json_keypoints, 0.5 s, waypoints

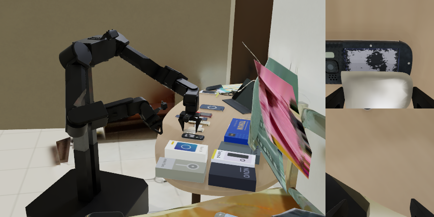R 409 -141 83, 35 36 -87, 71 -70 0, 62. L 526 22 36, 0 -6 -100, -100 -5 1, 68. Camera 1001 -1659 790, -33 88 -34, 94 35 0
{"right": {"points": [366.8, -184.2, 187.1, 379.7, -112.4, 83.4, 438.0, -170.0, 83.1]}, "left": {"points": [526.5, 29.1, 155.7, 482.0, 19.8, 36.2, 570.0, 24.2, 35.7]}}

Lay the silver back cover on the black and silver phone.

{"right": {"points": [366.4, -184.9, 187.2, 379.0, -113.0, 83.5, 437.3, -170.6, 83.1]}, "left": {"points": [528.0, 9.8, 159.1, 488.6, -0.2, 38.8, 571.2, 3.7, 39.9]}}
